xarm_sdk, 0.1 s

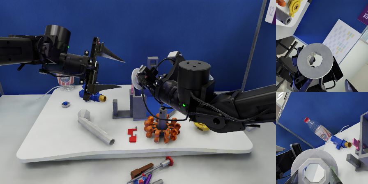R 329 -23 210, 86 51 -5, 29 -57 -77, 36. L 338 44 224, 7 -96 -26, 54 -18 82, 71. Camera -209 29 465, 88 -6 -48, -7 -100 0
right.set_servo_cartesian([328.9, -22.9, 210.0, -93.7, -39.6, -57.0])
right.set_gripper_position(344)
left.set_servo_cartesian([338.2, 43.6, 224.3, 107.3, 30.6, 13.0])
left.set_gripper_position(686)

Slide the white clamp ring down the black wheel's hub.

right.set_servo_cartesian([332.9, -33.9, 197.6, -107.7, -44.2, -48.6])
right.set_gripper_position(0)
left.set_servo_cartesian([337.2, 46.8, 225.6, 107.4, 30.4, 12.8])
left.set_gripper_position(684)
